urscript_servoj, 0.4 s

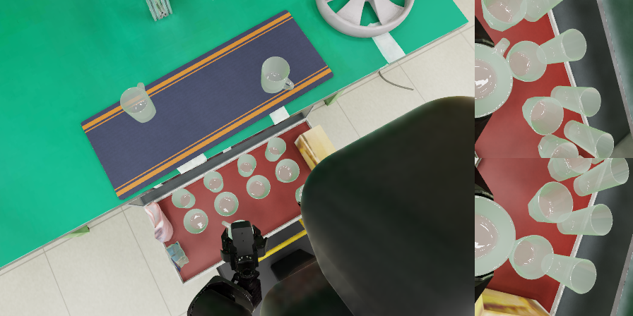R joints 32 -39 47 -105 -25 14 -29, 121 -122 -114, 52 25 -82, 43 -90 0, 73. L joints 30 41 -52 -112 32 14 40, 121 113 -97, 56 -19 -81, -33 -95 0, 73. Camera 156 105 828, 17 -9 -98, -47 -89 0
servoj([0.5605, -0.6831, 0.8155, -1.8346, -0.4433, 0.2513, -0.4996]) # right
rq_move(80) # right
servoj([0.5313, 0.7223, -0.8995, -1.9464, 0.5616, 0.2472, 0.7046]) # left
rq_move(82) # left

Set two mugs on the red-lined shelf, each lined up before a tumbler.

servoj([0.4863, -0.5577, 0.8460, -1.5566, -0.3918, 0.1279, -0.4182]) # right
rq_move(110) # right
servoj([0.4739, 0.5808, -0.9287, -1.6499, 0.4999, 0.1275, 0.6090]) # left
rq_move(110) # left
